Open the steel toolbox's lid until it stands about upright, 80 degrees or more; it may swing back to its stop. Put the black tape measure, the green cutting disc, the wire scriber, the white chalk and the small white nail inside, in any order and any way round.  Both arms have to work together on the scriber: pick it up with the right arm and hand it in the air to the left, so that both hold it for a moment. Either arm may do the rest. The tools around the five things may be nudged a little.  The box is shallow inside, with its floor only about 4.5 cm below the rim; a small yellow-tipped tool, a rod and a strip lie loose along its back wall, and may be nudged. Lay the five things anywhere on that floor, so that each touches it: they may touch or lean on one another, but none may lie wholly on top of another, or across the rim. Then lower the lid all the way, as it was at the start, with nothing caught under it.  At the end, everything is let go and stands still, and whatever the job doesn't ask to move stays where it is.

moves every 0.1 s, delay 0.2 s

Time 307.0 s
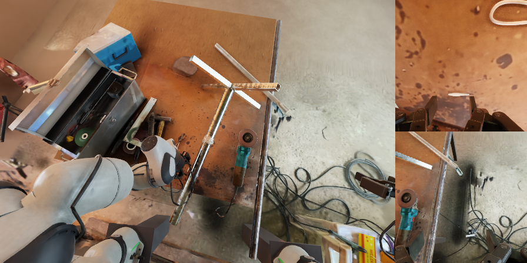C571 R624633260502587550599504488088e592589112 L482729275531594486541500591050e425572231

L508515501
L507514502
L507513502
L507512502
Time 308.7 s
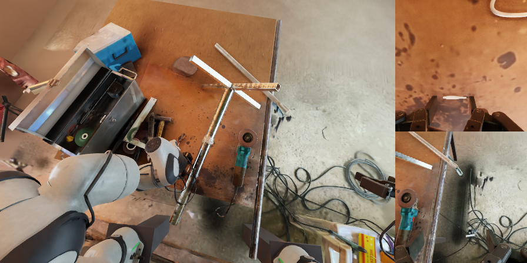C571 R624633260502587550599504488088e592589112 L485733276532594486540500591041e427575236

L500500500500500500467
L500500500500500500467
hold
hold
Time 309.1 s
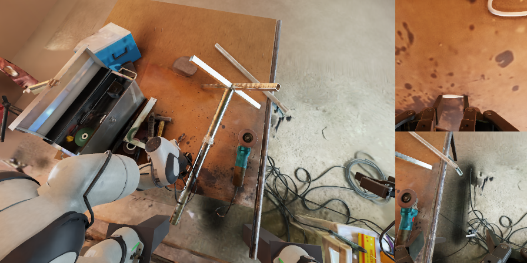C571 R624633260502587550599504488088e592589112 L485733276532594486540500591032e427575235

L495489501
L492478502
L484465507
L477451509
L468447513500501502490
L460447514501502505490
L455454514501501506490
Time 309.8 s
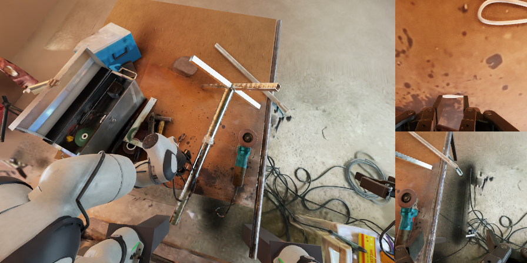C571 R624633260502587550599504488088e592589112 L483728280533593487539499592032e425573232

L453461512501500508490
L452466510500500508490
L453468510500499508490
L453467511500499508490
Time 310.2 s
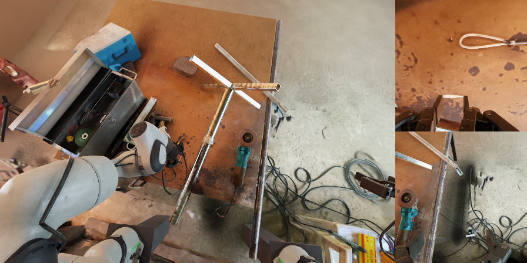C571 R624633260502587550599504488088e592589112 L474717288531595489542497591032e421568224

L454466513500499508490
L455465514500499508490
L456465514500499508490
L456465514499498508490
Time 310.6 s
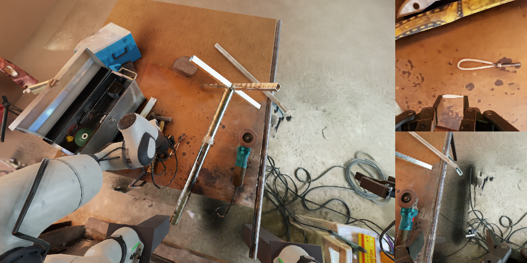C571 R624633260502587550599504488088e592589112 L463711295526596491543496590032e418566220

L455465514499498508490
L454465514499498508490
L454466514500498508490
L454466514500498509490
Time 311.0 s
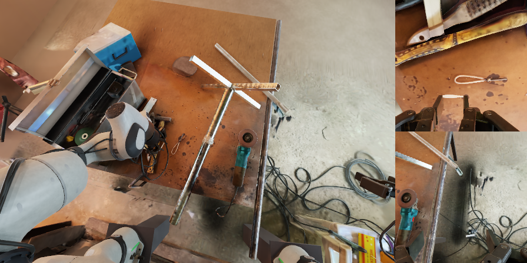C571 R624633260502587550599504488088e592589112 L453704302522597493544496590032e416565218

L454466513500498509490
L454466513500498509490
L454466513500498509490
L454466513499498509490
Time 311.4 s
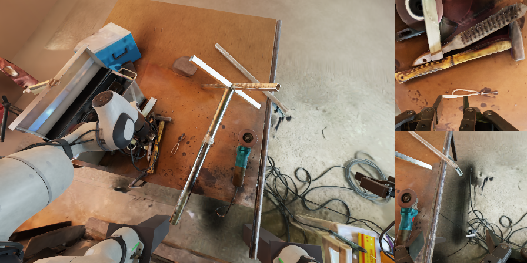C571 R624633260502587550599504488088e592589112 L442697310518598495544496590032e414564217

L454466513499498509490
L453466513499498509490
L453467514500498509490
L453468514500498509490
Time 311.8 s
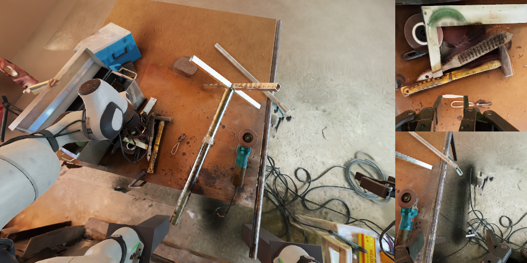C571 R624633260502587550599504488088e592589112 L432690317513599497544496590032e412564217

L453468514500499509490
L452470515500499510490
L452472517500499510490
L452476519499499509490
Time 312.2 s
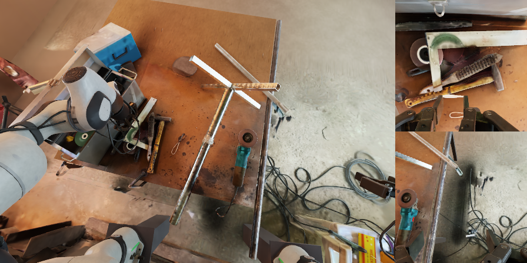C571 R624633260502587550599504488088e592589112 L421683324509600500544496590032e411564217

L452480521499499509490
L451485524498500508490
L451488525498500508490
L450490527498500508490
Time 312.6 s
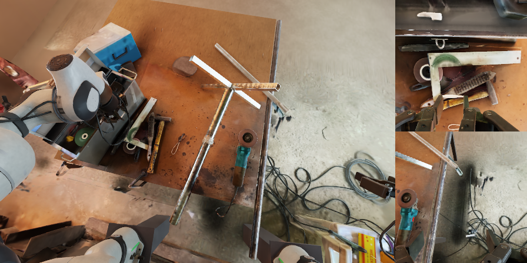C571 R624633260502587550599504488088e592589112 L411677332503600503544496590032e409565219

L451492528498500508490
L451493528498500508490
L452494528498500508490
L453501527499499509490
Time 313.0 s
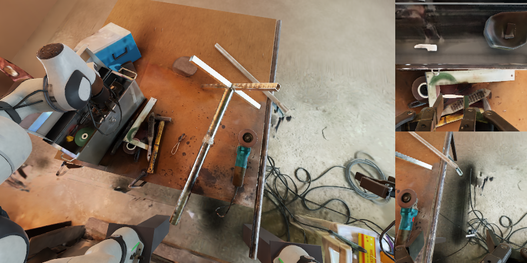C571 R624633260502587550599504488088e592589112 L400676341499600505545496589032e407568226

L455507525499499509490
L464519517498499507490
L472525512499499506490
L478522507499500505490
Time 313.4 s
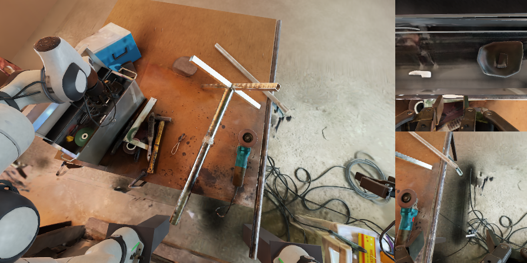C571 R624633260502587550599504488088e592589112 L390678350495600505545497589032e405572233

L482519503499500504490
L484513500500500504490
L485508499500499504490
L485505498500499504490
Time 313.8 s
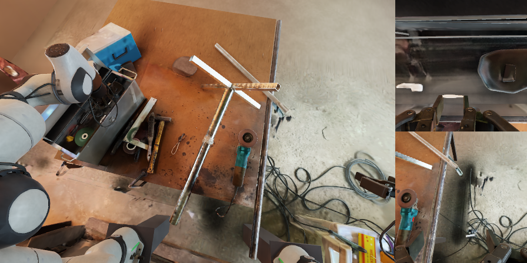C571 R624633260502587550599504488088e592589112 L387688352494600504545499589032e404576239

L485504497500499504490
L485503496500499504490
L485502496500499504490
L486502495500499504490
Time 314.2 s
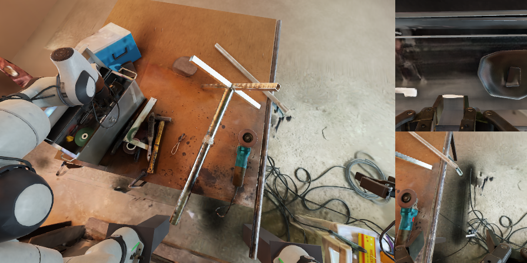C571 R624633260502587550599504488088e592589112 L387692353494600505545498589032e403578241

L486502495500499505490
L486501494500499505490
L487498494500499504490
L487496493500499504490
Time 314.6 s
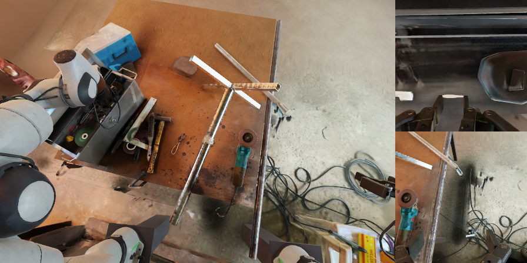C571 R624633260502587550599504488088e592589112 L387695354494600505545498589032e403579242

L487494493500499504490
L487493493500499504490
L487493493500499504490
L487493493500499504490
L489493493500498503490
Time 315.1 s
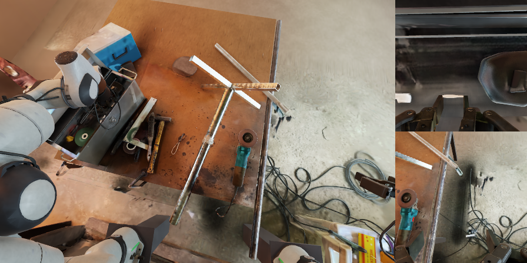C571 R624633260502587550599504488088e592589112 L387696354494600505546499589032e403579243

L494493493500498502490
L498493494
L502494495
L503496496
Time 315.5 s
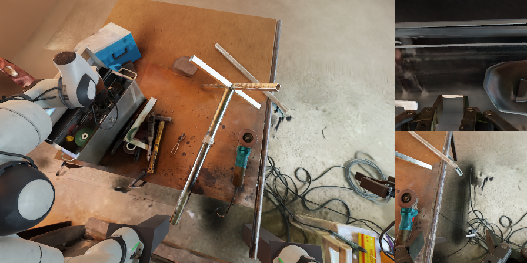C571 R624633260502587550599504488088e592589112 L383695353491599505546500589032e402579243

L503498497
L502500498
hold
hold
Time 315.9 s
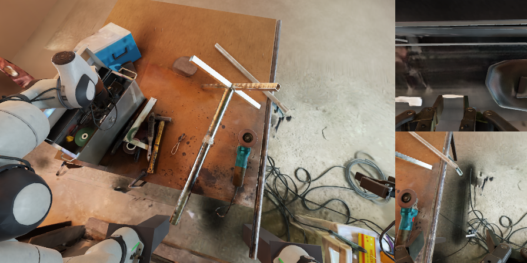C571 R624633260502587550599504488088e592589112 L383694352490599505545500589032e403578241

hold
hold
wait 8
R493505504499500500460 L500501502500500500515
R486510507497501500460 L500501502500500500515
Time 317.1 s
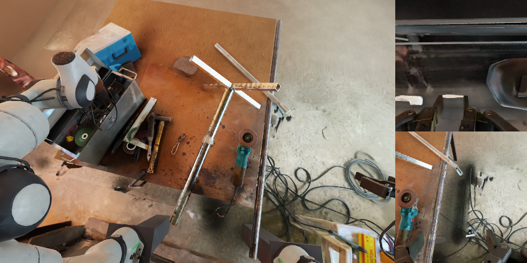C571 R624633260502587550599504488088e592589112 L384694352490599505545500589032e403577241

R475518512495501500460 L500501502500500500515
R465526517494502501472 L500501502500500500510
R459530521493502502487 L500487502
R458532525493502502500 L500473502
